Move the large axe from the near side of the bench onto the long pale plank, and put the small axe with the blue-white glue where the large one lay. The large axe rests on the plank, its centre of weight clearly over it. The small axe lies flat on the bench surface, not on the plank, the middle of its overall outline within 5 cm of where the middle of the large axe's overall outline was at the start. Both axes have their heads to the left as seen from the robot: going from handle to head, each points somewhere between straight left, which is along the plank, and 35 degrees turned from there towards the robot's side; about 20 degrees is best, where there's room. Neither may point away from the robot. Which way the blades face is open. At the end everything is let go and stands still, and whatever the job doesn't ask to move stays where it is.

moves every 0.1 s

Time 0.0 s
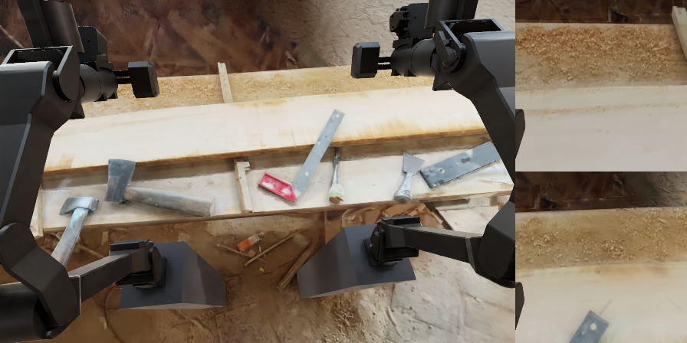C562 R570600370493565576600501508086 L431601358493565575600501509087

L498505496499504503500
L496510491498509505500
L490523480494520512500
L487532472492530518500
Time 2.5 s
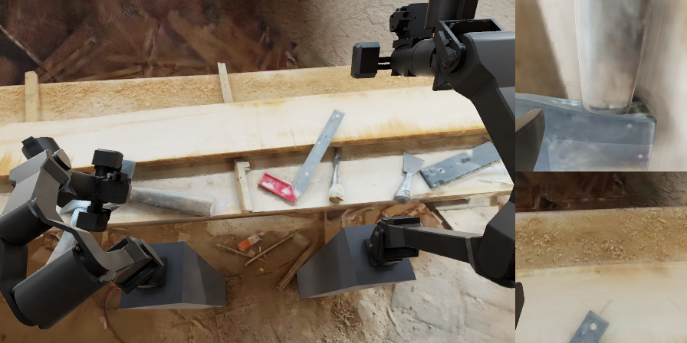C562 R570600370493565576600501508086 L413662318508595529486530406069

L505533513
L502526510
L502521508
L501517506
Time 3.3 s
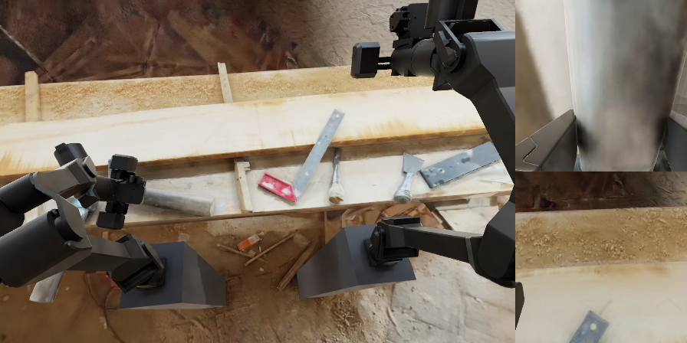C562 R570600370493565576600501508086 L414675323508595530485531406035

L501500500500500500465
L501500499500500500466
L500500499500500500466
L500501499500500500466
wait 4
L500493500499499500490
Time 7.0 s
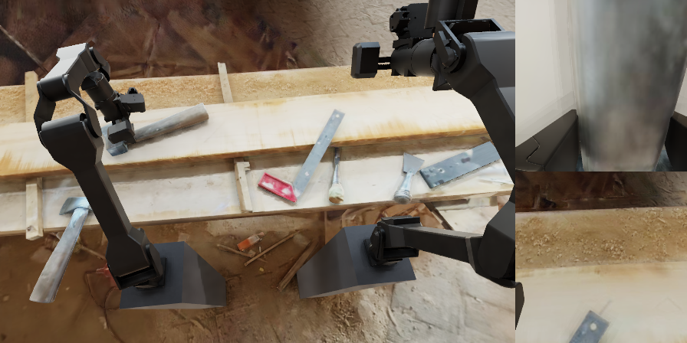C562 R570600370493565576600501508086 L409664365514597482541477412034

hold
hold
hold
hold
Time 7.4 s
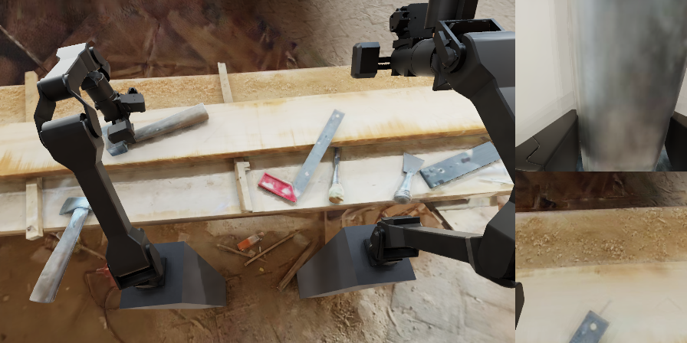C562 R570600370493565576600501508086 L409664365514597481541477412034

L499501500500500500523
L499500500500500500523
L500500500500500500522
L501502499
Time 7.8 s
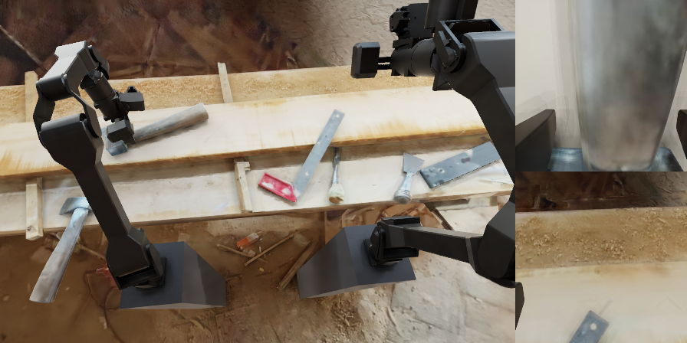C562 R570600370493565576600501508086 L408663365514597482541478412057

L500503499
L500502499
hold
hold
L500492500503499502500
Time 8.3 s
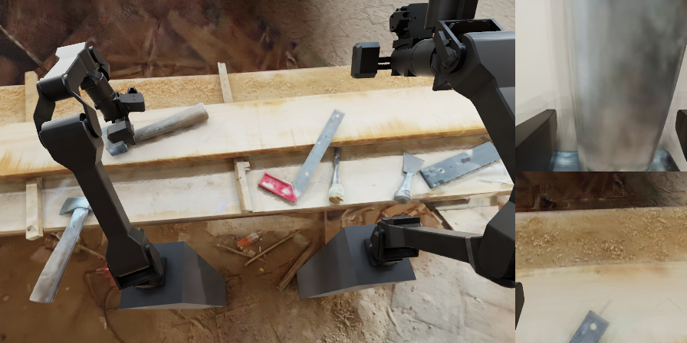C562 R570600370493565576600501508086 L409663364514597482541477412056

L499484500507498505500
L496468498513496510512
L494456494518493513512
L483468469513482507505
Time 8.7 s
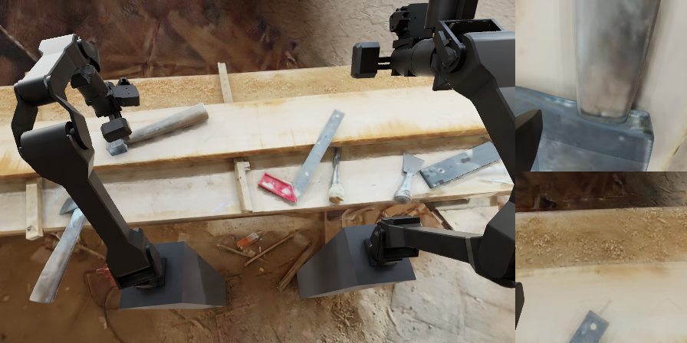C562 R570600370493565576600501508086 L408653363504600498547496412070

L472486447506472499500
L464498436502468494500
L466499436502468494500
L466500436501468493500
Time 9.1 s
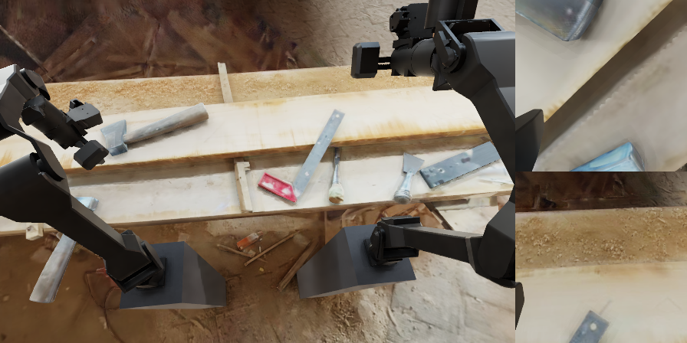C562 R570600370493565576600501508086 L393649338507600506582498443069

L466499436501468493500
L469499441501471494500
L472500446501474495500
L481500463501482496500
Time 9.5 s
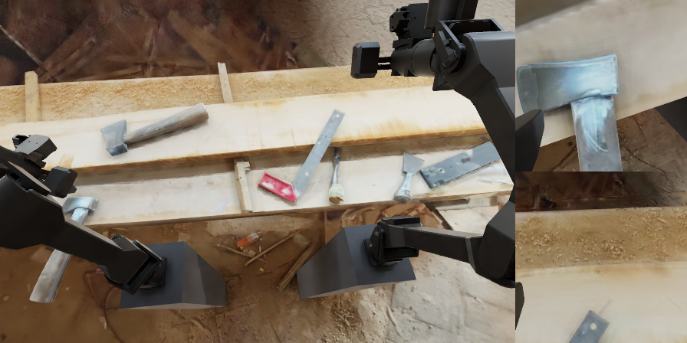C562 R570600370493565576600501508086 L381648316511599511597491478069

L488500477501488497500
L496499491501495499500
L499499497
hold
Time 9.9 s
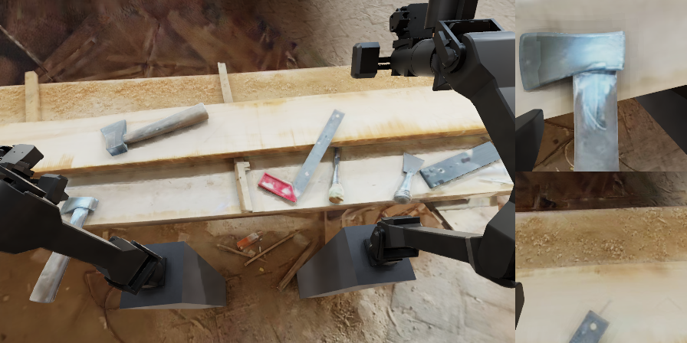C562 R570601370493565576600501508086 L379648312512598513598490485069

hold
hold
L499508498
L498516495
L495533490500499500500
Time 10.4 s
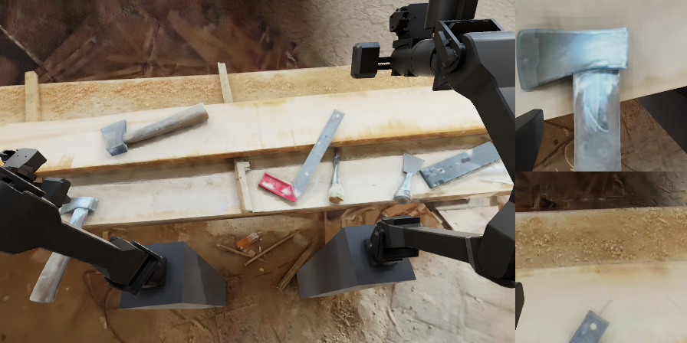C562 R570601370493565576600501508086 L379653311512598513598490486069

L493545486
L495546489500498500500
L497540494
L500531500
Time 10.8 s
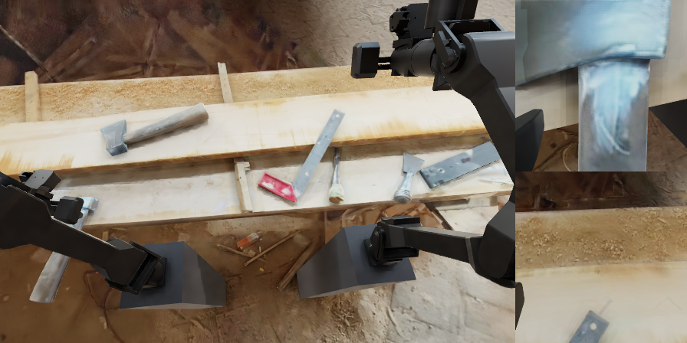C562 R570601370493565576600501508086 L377669307512598513599490488069

L501525502
L501519503
L501516502
L501509501500500500460
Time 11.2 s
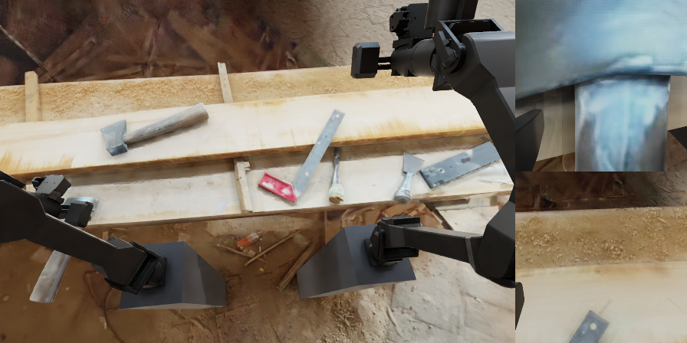C562 R570601370493565576600501508086 L378677308512598513599490487061

L500503500500500500460
L500500500500500500460
L500500500500500500462
L500500500500500500462
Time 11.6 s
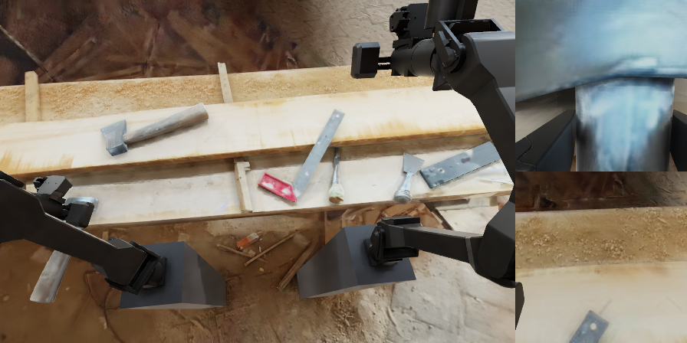C562 R570601370493565576600501508086 L378677308512598513599490487038

L500500500500500500462
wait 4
L500493501
L500486502500499500490
L498471505500497500490
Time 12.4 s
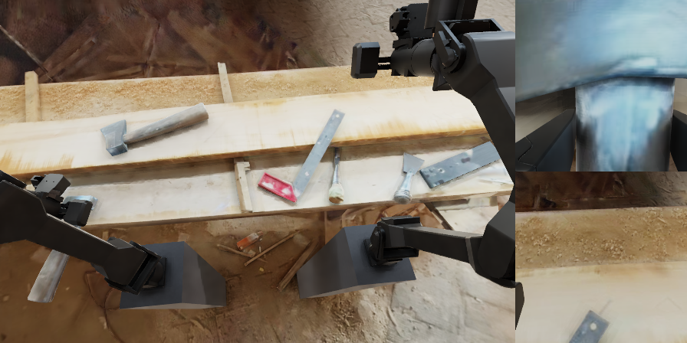C562 R570601370493565576600501508086 L378675308512598513599489488038

L498460507500495500490
L503459515500485501490
L509464521500475500490
L514476529500464500490
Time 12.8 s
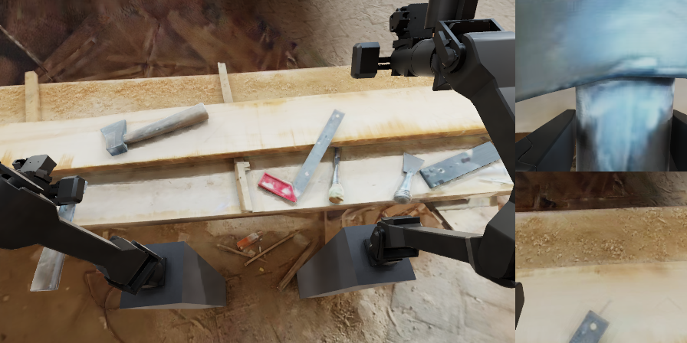C562 R570601370493565576600501508086 L380660315509599514598489514038

L517484533500459500490
L520490534499456499490
L520489533499456499490
L525495520499455500490
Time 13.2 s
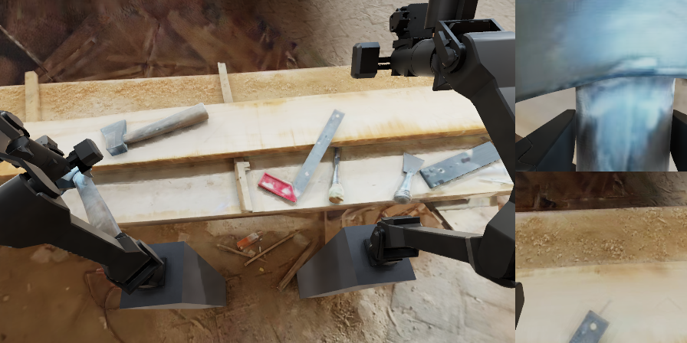C562 R570601370493565576600501508086 L388656327501599513573491568038

L529500509500455500490
L533506500500456499490
L534507497500456500490
L535508496500456500490
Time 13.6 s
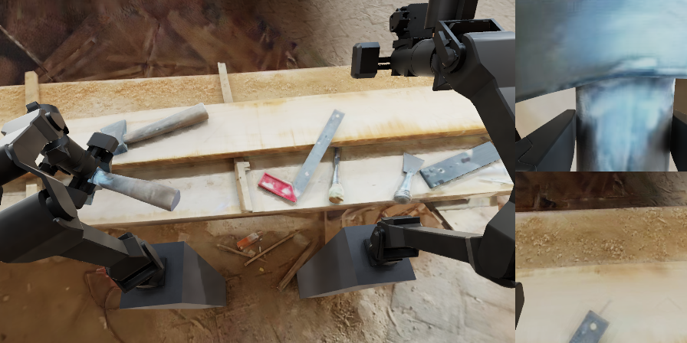C562 R570601370493565576600501508086 L401659327493600507520494598038

L535508495500456500490
L528515497500463500490
L522521498500470500490
L511529499500482500490
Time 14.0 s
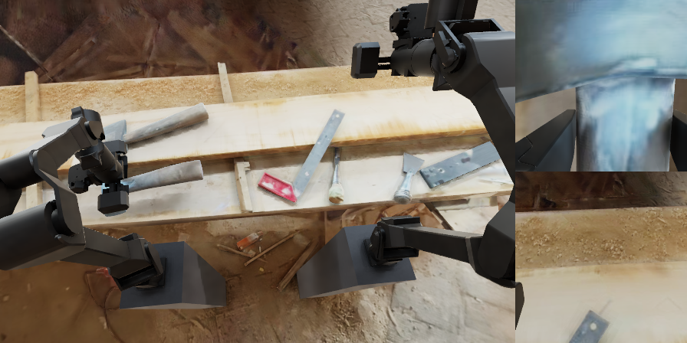C562 R570601370493565576600501508086 L411664325490599502475496597038

L503533500500491500490
L499527501500497500490
L499518502
L499512501
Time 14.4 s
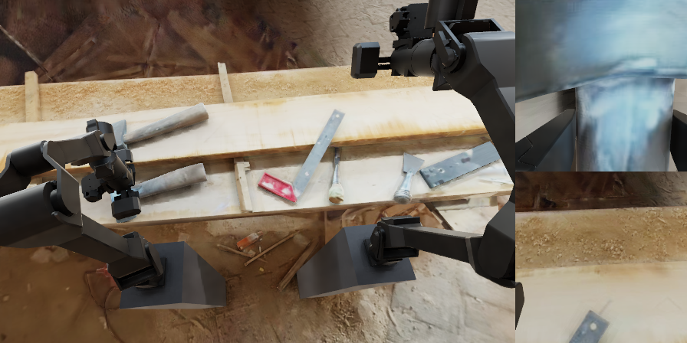C562 R570601370493565576600501508086 L412675324490599500467496594038

L499509501501499500490
L499504501
hold
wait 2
L500500501500500501522
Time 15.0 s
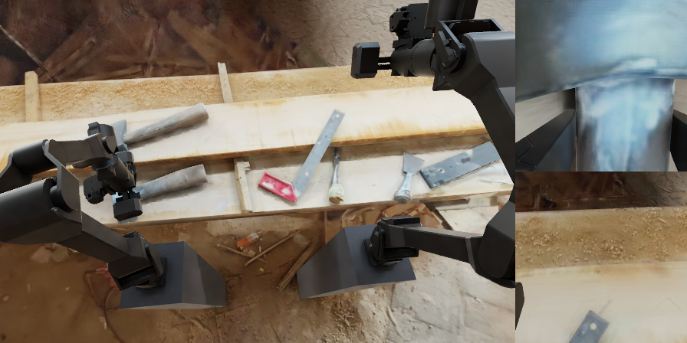C562 R570601370493565576600501508086 L412677324490599501467496594038

L500500500500500501522
L499500501500500500522
hold
hold
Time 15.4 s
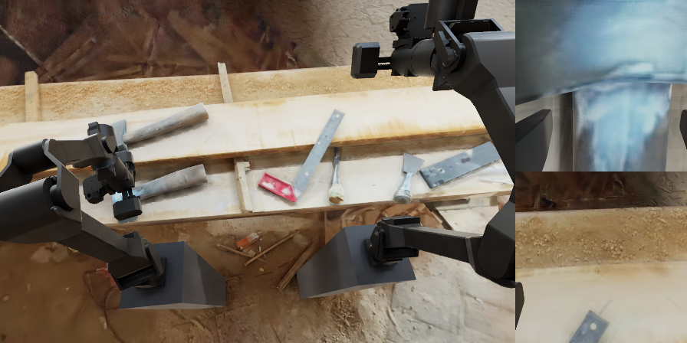C562 R570601370493565576600501508086 L411677324489599501466496594061

hold
hold
L501494500
L501487500
L502473499500500500506
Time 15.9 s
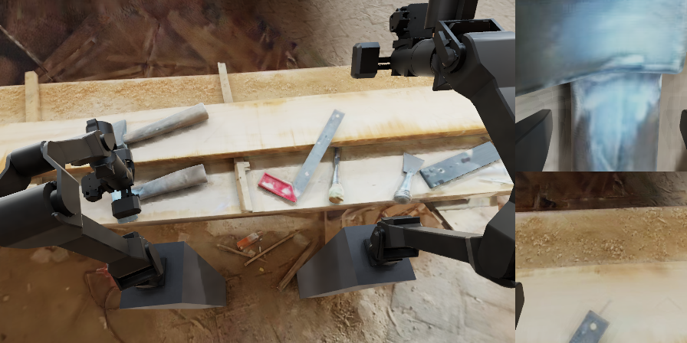C562 R570601370493565576600501508086 L412673325489599501467495594062

L503463498500500500506
L496454497
L489451494
L485451494
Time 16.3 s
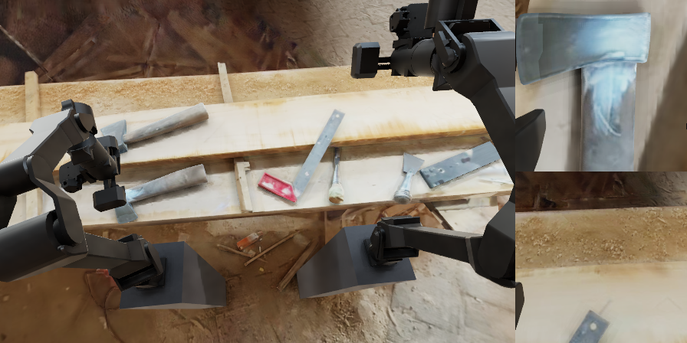C562 R570601370493565576600501508086 L409655323489599501466496594067

L486455494
L490468496
L493480498
L497491499
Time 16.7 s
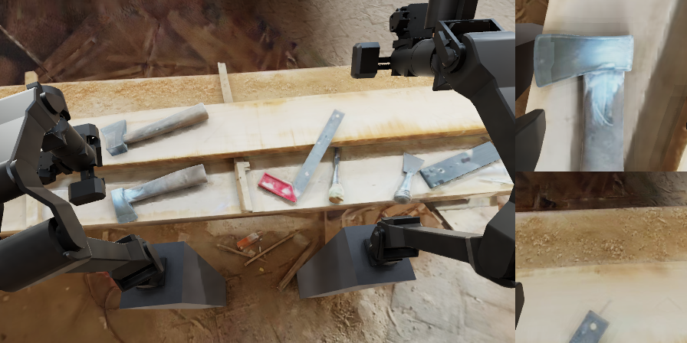C562 R570601370493565576600501508086 L406644322490599501466496594067

L499497500
hold
hold
hold
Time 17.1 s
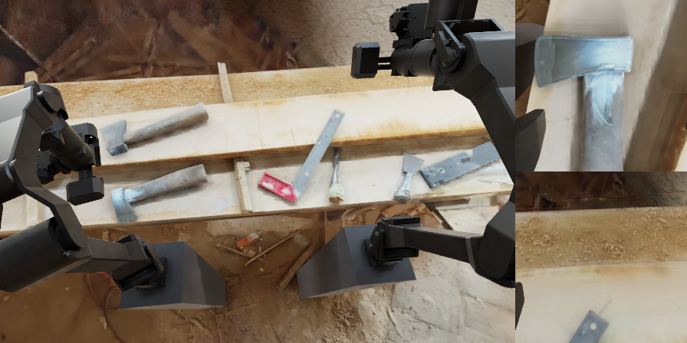C562 R570601370493565576600501508086 L405643322490599501466496594067

hold
hold
hold
hold
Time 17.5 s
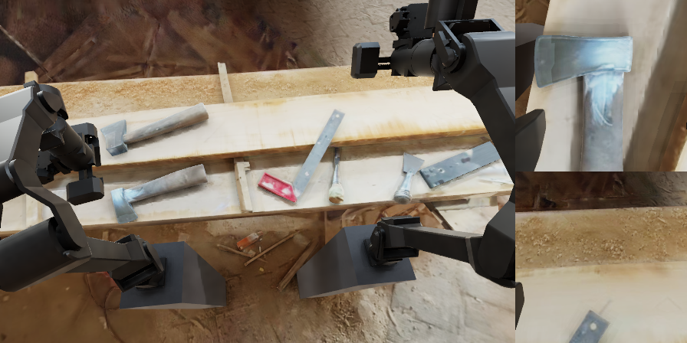C562 R570601370493565576600501508086 L405643322490599501466496594067

hold
hold
hold
hold
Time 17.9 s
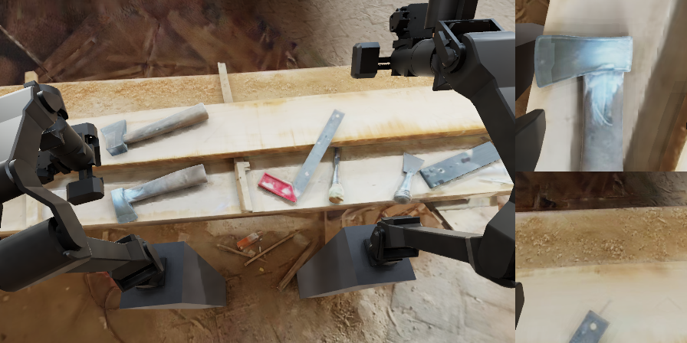C562 R570601370493565576600501508086 L405643322490599501466496594067

done
